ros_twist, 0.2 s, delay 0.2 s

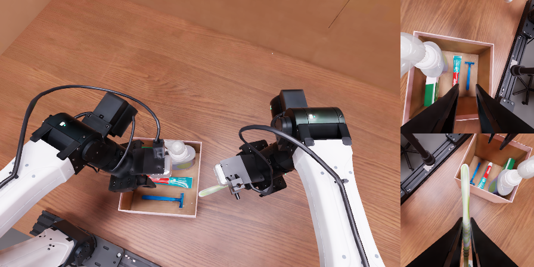R 275 -40 179, -32 37 -88, 73 68 2, 12. L 207 143 149, 3 -49 -87, -92 -36 18, 28. Camera 152 -3 760, 31 13 -94, 39 -92 0

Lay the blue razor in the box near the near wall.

right_twist: {linear: {x: -0.122, y: 0.151, z: -0.039}, angular: {x: 0.01, y: -0.02, z: 0.63}}
right_gripper: {position: 0.000}
left_twist: {linear: {x: 0.000, y: 0.102, z: -0.013}, angular: {x: -0.02, y: 0.19, z: 0.50}}
left_gripper: {position: 0.029}
